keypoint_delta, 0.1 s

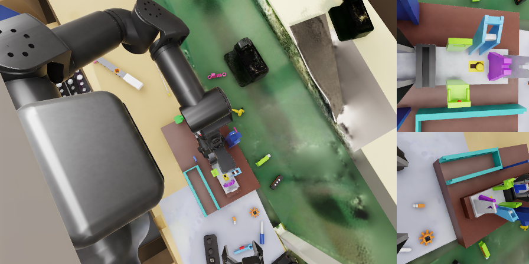R 134 822 -228, -9 81 58, 99 0 15, 83. L 54 876 82, 12 96 -25, -89 -1 -46, 34. Camera 973, 0 98 18, 100 0 0

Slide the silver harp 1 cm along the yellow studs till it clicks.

R500500500504500501495500499 L502500497503500503495500499
